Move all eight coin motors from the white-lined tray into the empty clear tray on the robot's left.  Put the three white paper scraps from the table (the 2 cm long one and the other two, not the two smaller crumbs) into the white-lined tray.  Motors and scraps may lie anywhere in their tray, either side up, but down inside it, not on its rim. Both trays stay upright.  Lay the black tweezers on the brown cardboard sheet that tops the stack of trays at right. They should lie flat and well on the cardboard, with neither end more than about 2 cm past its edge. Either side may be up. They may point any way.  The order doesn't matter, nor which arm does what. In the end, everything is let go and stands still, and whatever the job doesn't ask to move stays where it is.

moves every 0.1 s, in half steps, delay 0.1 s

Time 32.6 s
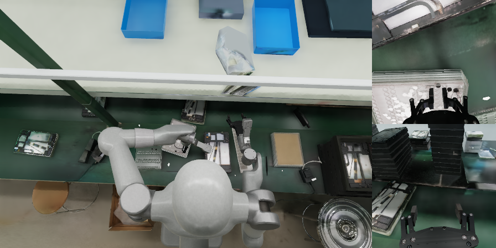C573 R573775347489529595599499512071e581765204 L503811308500600500470500404016e431718297

L498510498
L502508498
L504510498
L506508497
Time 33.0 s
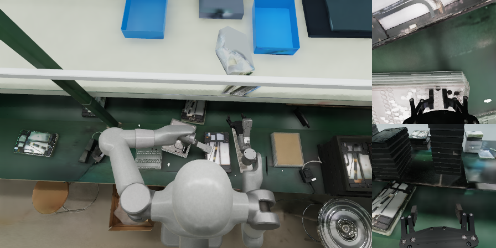C573 R573775347489529595599499512071e581765204 L504813308500600500470500404016e431719297

L504506498
L502506498500500500495e507492505
L500506498500500500495e507490505
L498504498500502502493
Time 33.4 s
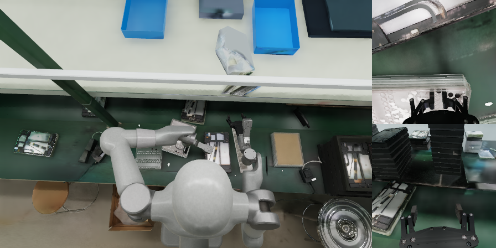C573 R573775347489529595599499512071e581765204 L505814308500600500471500404012e432719297

L498502496500500502495
L498502498
hold
L498502498
